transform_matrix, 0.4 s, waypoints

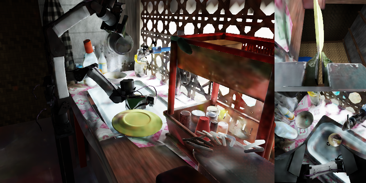R 369 -74 412, 70 56 -43, 55 -82 -16, 86. L 304 -397 101, -17 -98 7, 5 7 100, 5. Camera -86 -1213 550, 42 83 -37, 89 -45 0
right matrix: 0.447 0.552 0.704 0.369 0.125 -0.818 0.561 -0.074 0.886 -0.162 -0.435 0.412; gripper: 0.086
left matrix: 0.984 0.052 -0.173 0.304 -0.176 0.066 -0.982 -0.397 -0.039 0.996 0.074 0.101; gripper: 0.005

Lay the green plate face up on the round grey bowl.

right matrix: 0.447 0.552 0.704 0.369 0.125 -0.818 0.561 -0.074 0.886 -0.163 -0.435 0.412; gripper: 0.087
left matrix: 0.924 -0.375 -0.075 0.297 -0.071 0.025 -0.997 -0.312 0.376 0.927 -0.004 0.166; gripper: 0.000
